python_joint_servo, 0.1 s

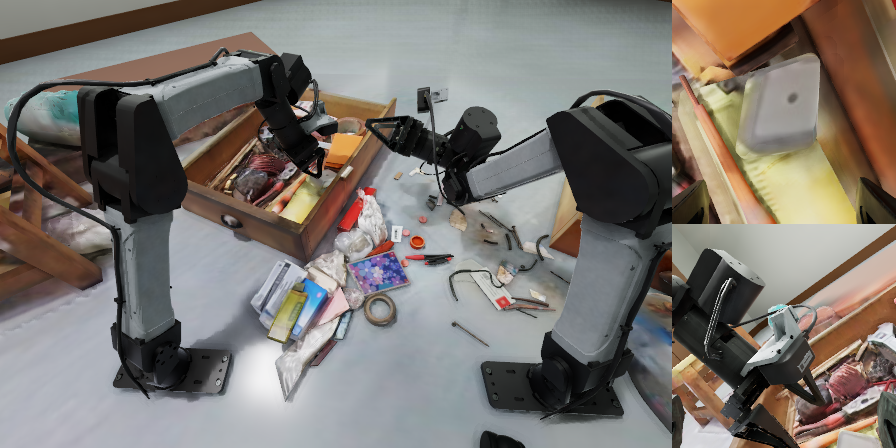R joints 19 116 58 73 -48 48, 428 -44 227, 37 91 17, 77 -20 -60, 98. L joints -24 123 114 -66 9 25, 426 111 128, 17 -24 -96, -77 -64 2, 73. Camera -82 -2 555, 61 7 -79, 5 -100 -5
right.servo_j([0.340, 2.028, 1.009, 1.268, -0.832, 0.845])
right.gripper.move(0.098)
left.servo_j([-0.411, 2.152, 1.987, -1.154, 0.154, 0.441])
left.gripper.move(0.073)

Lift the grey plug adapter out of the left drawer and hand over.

left.servo_j([-0.416, 2.135, 2.003, -1.104, 0.182, 0.445])
